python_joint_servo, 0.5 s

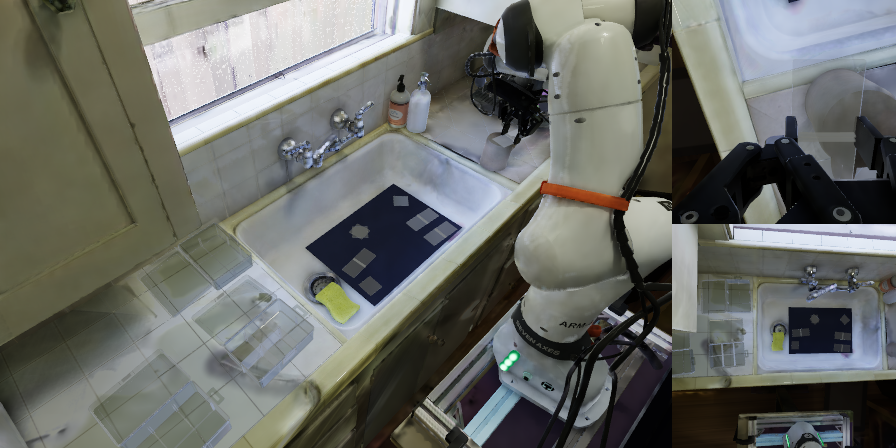R joints -25 34 -32 -103 25 131 32, 390 -515 136, 0 2 -100, 98 -19 0, 46. Camera -49 565 868, 51 -46 -73, -67 -74 0
arm.servo_j([-0.431, 0.600, -0.554, -1.802, 0.444, 2.281, 0.552])
arm.gripper.move(0.046)

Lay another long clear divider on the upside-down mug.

arm.servo_j([-0.441, 0.639, -0.547, -1.748, 0.441, 2.280, 0.595])
arm.gripper.move(0.006)
